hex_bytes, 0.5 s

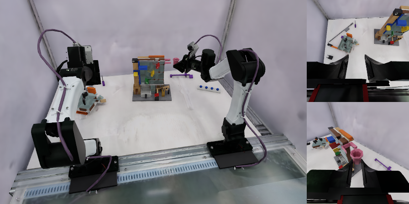R 135 514 968, -79 -1 61, 61 -1 79, 25. L -283 459 721, -11 44 89, 99 0 12, 54. Camera 727, 0 63 77, 100 0 0

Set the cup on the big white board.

7F979B872800800800FFF80080080080080080064B
